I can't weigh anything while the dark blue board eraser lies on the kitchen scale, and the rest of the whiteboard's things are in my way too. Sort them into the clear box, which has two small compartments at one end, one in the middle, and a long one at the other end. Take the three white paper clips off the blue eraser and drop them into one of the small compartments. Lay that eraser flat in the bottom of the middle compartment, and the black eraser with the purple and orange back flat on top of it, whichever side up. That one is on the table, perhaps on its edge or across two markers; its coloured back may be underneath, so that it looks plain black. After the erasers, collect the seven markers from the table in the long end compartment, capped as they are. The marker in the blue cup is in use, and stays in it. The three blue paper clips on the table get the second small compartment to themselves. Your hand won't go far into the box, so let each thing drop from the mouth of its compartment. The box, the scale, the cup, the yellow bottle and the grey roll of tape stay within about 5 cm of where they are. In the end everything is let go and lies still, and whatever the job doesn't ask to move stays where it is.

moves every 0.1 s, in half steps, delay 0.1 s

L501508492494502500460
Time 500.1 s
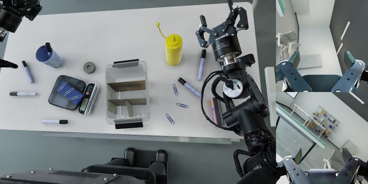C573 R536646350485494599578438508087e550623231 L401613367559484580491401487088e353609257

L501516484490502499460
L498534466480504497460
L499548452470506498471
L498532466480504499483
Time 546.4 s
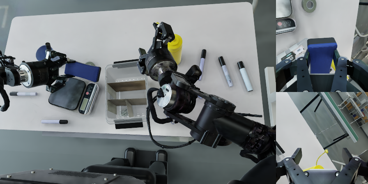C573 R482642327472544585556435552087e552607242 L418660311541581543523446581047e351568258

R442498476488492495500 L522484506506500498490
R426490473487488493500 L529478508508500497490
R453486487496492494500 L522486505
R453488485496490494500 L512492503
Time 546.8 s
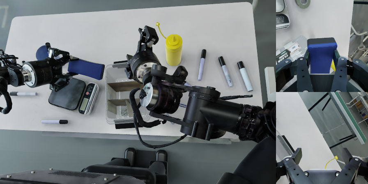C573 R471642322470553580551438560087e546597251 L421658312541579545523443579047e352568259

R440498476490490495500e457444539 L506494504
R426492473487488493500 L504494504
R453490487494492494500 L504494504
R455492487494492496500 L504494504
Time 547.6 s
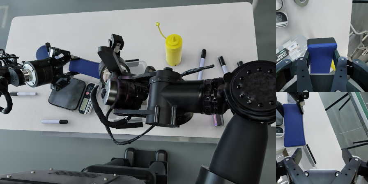C573 R450642313464566566538446575087e530580262 L422657312542579545523443579047e352568259

R444502476488490495500e449462511
R436498474488488497500e441456512
R455496485494490496500
R469508490494492498500
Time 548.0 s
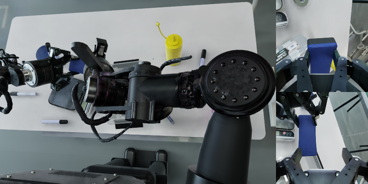C573 R440642308462572558532452582087e521575263 L422657312542579545523443579047e352568259

R473518488492492499500
R475520490492492497500e464468498
R479516491492494497500e464458496
R484506497498494498500
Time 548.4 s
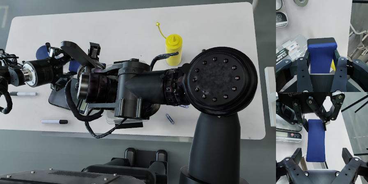C573 R435646306460576551527457586087e516572264 L422657312542579545522443579047e352568259

R490504499
R496510498498498498500e482476495
R498514498e478472494
R498512502498496498500
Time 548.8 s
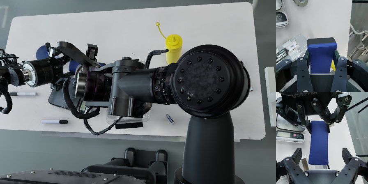C573 R434648305459577549525458587087e513569263 L422657312542579545522443579047e352568259

R498514500
R500510500
R500508498e488486497
R500504500e488484497
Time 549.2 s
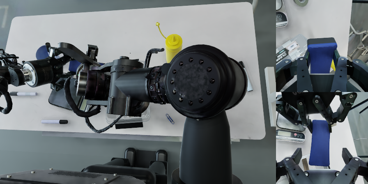C573 R433650305459578547525460588087e511567263 L422657312542579545522443579047e352568259

hold
hold
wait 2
R496504500
R494508502
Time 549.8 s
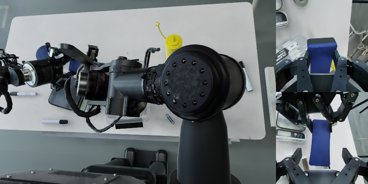C573 R433650306459578548524459588087e510566263 L422657312542579545522443579047e352568259

R492520507498504502500
R491526509498506502500
R492522507
R494516506500504502500
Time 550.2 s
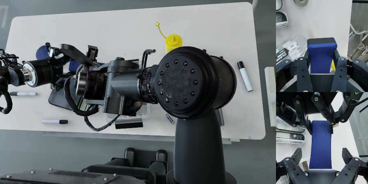C573 R431654307459578548527460588087e507569264 L422657312542579545522443579047e352568259

R494514506e486506501
R494516504e484506501
R494514506502502500500
R496510504
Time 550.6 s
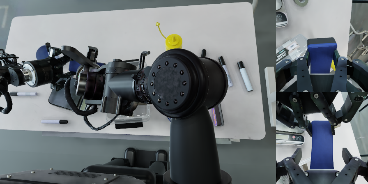C573 R430656308459577549529460587087e505571264 L422657312542579545522443579047e352568259

R496510502500502502500
R496510504500504502500
R498508504
R500506500
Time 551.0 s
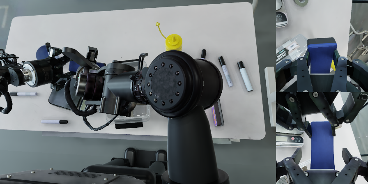C573 R429658309459576550530460586087e504572264 L422657312542579545522443579047e352568259

R502502500500500500460
R502502500500500500460
R502502500500500500460
R502502500500500500473
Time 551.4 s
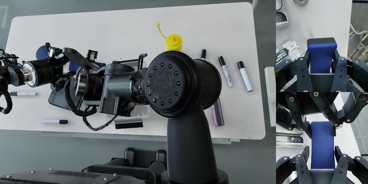C573 R429658309459576550531459586048e504573264 L422657312542579545523443579047e352568259

R500502498498500500484
R502502498498500500486
R502502498500500500486
R500502498500500500486
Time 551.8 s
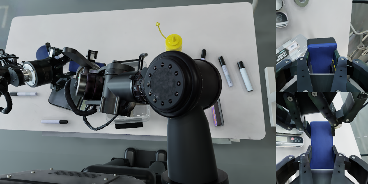C573 R429658309459576550531459586046e504573264 L422657312542579545523443579047e352568259

hold
hold
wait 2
L502500502500500500531
L502500502500500500531
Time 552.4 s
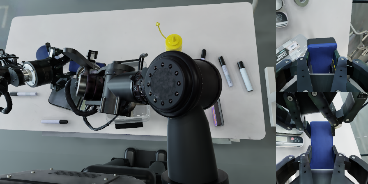C573 R429658309459576550531460586046e504573264 L422657312542579545522443579053e352568259

L500500500500500500524
R500496504 L498504496498500500507
R500498504 L498504498
R500498502 L498504498
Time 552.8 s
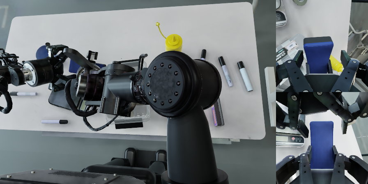C573 R429658309459577550531460586046e504573264 L422657313542578546522442579077e352568259

hold
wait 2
R512506495496496498490 L494494494
R523512490490494497490 L491484491
R543524483482488497490 L477474488500500502500
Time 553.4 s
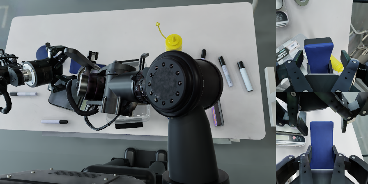C573 R431660307459579546528463589046e506572264 L421656311542579545522443579077e351567257

R555532476478484497490 L465470484
R549528483482488497490 L467474490502498502500
R547528481482488497490 L454488495502498504500
R551532479480486499490 L436498496501498508500
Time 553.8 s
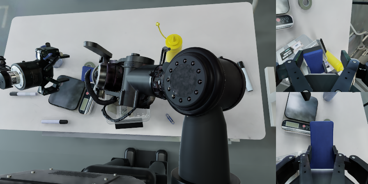C573 R440665302456585529516475596046e513572264 L414652308540580545524444579077e346564251

R555534480480486497490 L432500499501496508500
R551532481480486499490 L432502501503496508500
R549530479482486501490e534526500 L428508499501498508500
R551532479482488501490e532530500 L426510499499496508500
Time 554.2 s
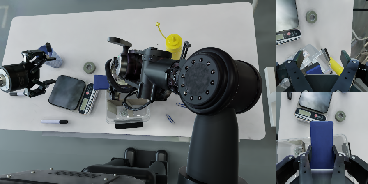C573 R450672297455588512504488599046e517574264 L400654307535583545526446580077e341564245

R531522486486494501490 L448504504500496506500
R524522492490496501490 L454502503502498506500
R516522493492494501490 L452504503502500506500
R517524491492496501490 L452506503500498506500
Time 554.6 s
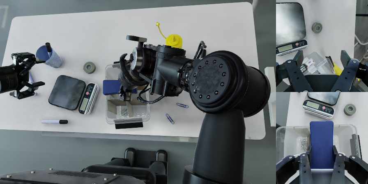C573 R456676295454589503499496600046e521577264 L390656307530584545528447580077e338564241

R511518491494496500490 L462504503
R512516493 L470502502500498504500
R508512495496498500490 L474500502
R504512496 L480500501
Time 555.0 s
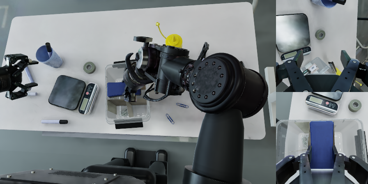C573 R458679294453589499497499600046e521580264 L383657307527585545528448581077e337564238

R500510498 L482500503
R500510496 L482502501500498502500
R500510496 L482502501
R500510498 L484502501500500504500
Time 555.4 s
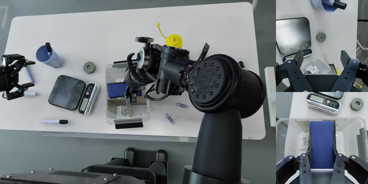C573 R458681294453589498497500600046e520581264 L380657307527585545528449581077e336564237

R500508498 L486500501
R500504500 L492500501
L496498502
hold
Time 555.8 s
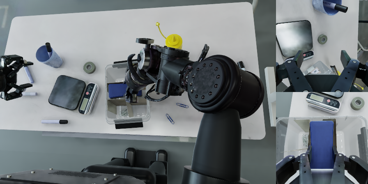C573 R458682294454589499497500600046e520582264 L379657307525586545529449581077e336564236

hold
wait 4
R500502498500500500515
R500500498500500500515
R500500500500500500512
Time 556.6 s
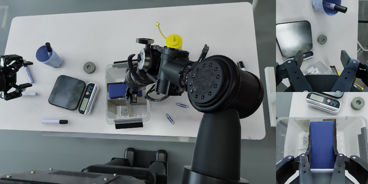C573 R458682294453588498497500600057e520582264 L379657307525586545529449581077e336564236

hold
hold
hold
hold
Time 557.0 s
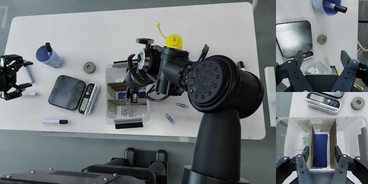C573 R458682294453588498497500600059e520582264 L379657307525586545529449581077e336564236

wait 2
R502492500
R506482500
R522474499506492498500
R534470496510486497500
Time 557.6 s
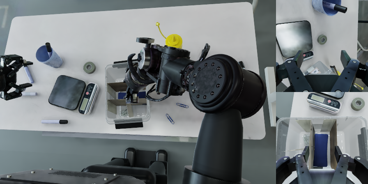C573 R459679293454589498494499600059e522579264 L379657307525586545529449581077e336564236

R552478493514480493490
R566488492517474491490
R571496489519470491493
R571496487519470489500
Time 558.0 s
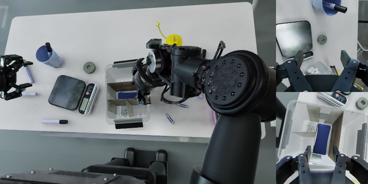C573 R471677291459591500475488596050e527572261 L379657307525586545529449581077e336564236

R571496487519470489500
R571496487517470489500
R571496485517470489500e515466483
R569496487517468489500e515468483
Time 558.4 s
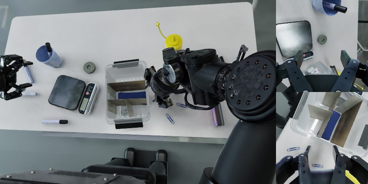C573 R486677287467594504453480586050e532567258 L379657307525586545529449581077e336564236

R571496487515468489500
R571496487515470489500
R571498485513470487500
R569496485513468487500
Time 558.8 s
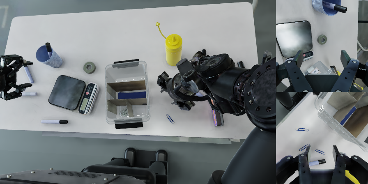C573 R501677284474596507431477569050e536562254 L379657307525586545529449581077e336564236

R569498487513468489500
R567500485513468489500
R565508486511468487500
R563516486511468487500
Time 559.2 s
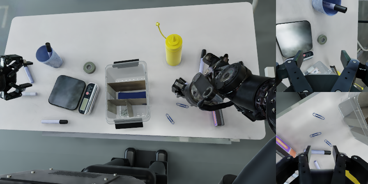C573 R515678281481598510414479547050e540560251 L379657307525586545529449581077e336564236

R561526486509468487500
R561534484507470485500
R561538486509468485500
R561540486509468485500
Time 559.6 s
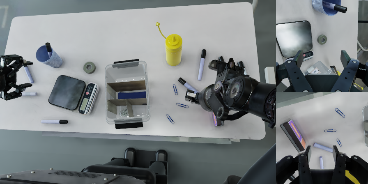C573 R527684279489598514404486523050e542562250 L379657307525586545529449581077e336564236

R557538484505470486500
R547532485503476488500
R537524489503480492500e514520499
R530522492504484494500e512518497
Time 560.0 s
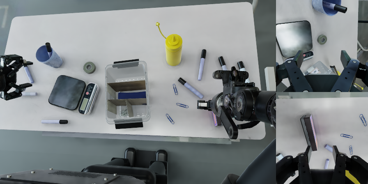C573 R537690276495599515400494503050e544566251 L379657307525586545529449581077e336564236

R524518496504488494500
R518516495502492496500
R514514495502492496500
R512512497500494496500
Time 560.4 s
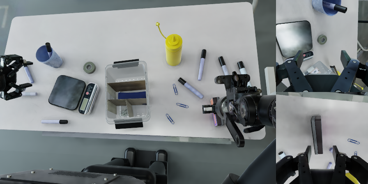C573 R541693276497598517400498496050e545569251 L379657307525586545529449581077e336564236

R510508497500494498500
R508510497
R508512497502496498500
R508512497
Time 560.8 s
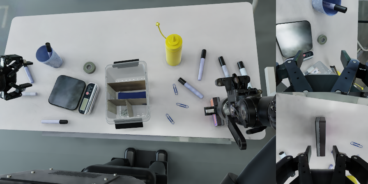C573 R543695275498598517400499492050e545570252 L379657307525586545529449581077e336564236

R504506500
hold
hold
hold
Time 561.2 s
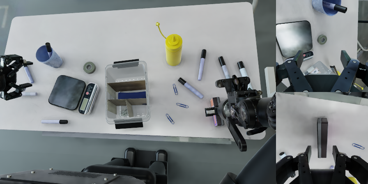C573 R543696275498598518400500492050e545572252 L379657307525586545529449581077e336564236

R500506500
R500512500
R498514500
R496514502
R496514502
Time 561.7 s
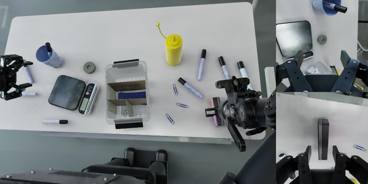C573 R544698275499598517400500492050e545573253 L379657307525586545529449581077e336564236

R496514502
R496516500
R496516500
R496514500
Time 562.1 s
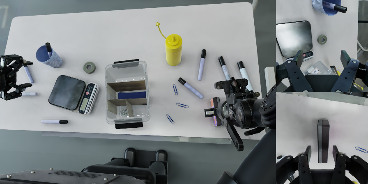C573 R544701275499598517400500492050e544576254 L379657307525586545529449581077e336564236

R496514502
R496514502
R496512502
R496508502
